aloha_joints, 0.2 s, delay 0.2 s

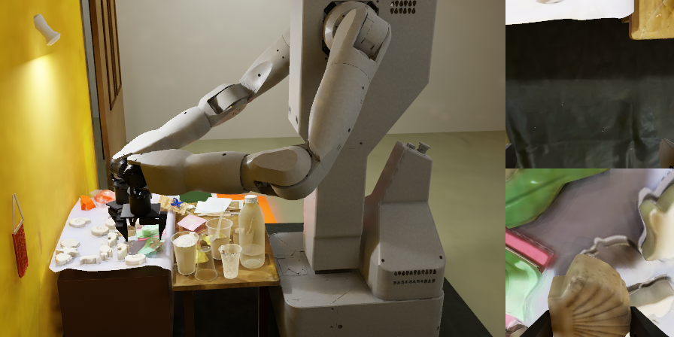R joints -46 -12 62 41 47 14 66, 677 -85 96, 1 1 -100, 75 66 1, 46. L joints 33 38 -48 -80 -27 23 77, 594 209 202, -1 -17 -98, -100 5 0, 89. Torso joints -560. Base. Camera 448 1697 940, -10 -93 -34, -99 11 0
[0.574, 0.658, -0.834, -1.395, -0.476, 0.410, 1.344, 0.99, -0.802, -0.212, 1.084, 0.720, 0.814, 0.242, 1.159, 0.51, -0.560, 0.000, 0.000, 0.000]

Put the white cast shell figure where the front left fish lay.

[0.574, 0.658, -0.834, -1.395, -0.476, 0.410, 1.344, 1.00, -0.802, -0.201, 1.089, 0.697, 0.817, 0.246, 1.152, 0.40, -0.560, 0.000, 0.000, 0.000]
